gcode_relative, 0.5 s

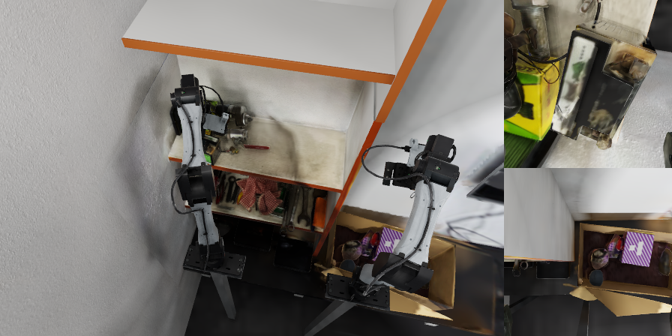R 275 -293 203, 48 2 -88, 1 -100 -2, 98. L 359 372 158, 27 5 -96, -96 -10 -28, 98. Camera -318 45 1059, 53 11 -84, 21 -98 0

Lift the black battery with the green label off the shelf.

T2 G91 G1 X2.2 Y3.4 Z-5.6 A1.4 B1.5 C-4.7 S98.2
